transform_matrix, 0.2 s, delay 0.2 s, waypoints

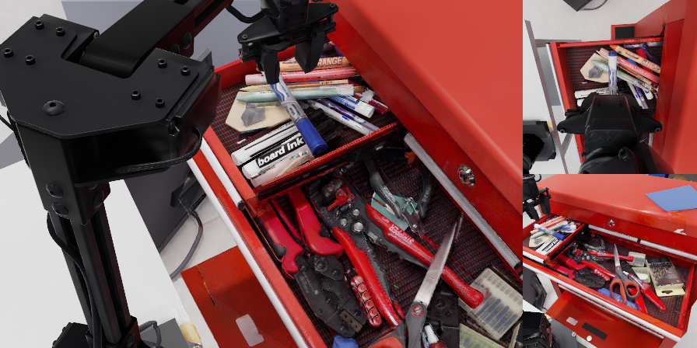R 252 203 140, 0 0 -100, 100 -4 0, 33. Camera 21 -174 601, 26 49 -83, 88 -47 0
matrix: 0.041 0.999 -0.002 0.252 0.999 -0.041 -0.005 0.203 -0.005 -0.002 -1.000 0.140; gripper: 0.033

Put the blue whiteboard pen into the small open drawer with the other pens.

matrix: 0.042 0.999 0.017 0.251 0.999 -0.042 0.005 0.204 0.006 0.017 -1.000 0.145; gripper: 0.034
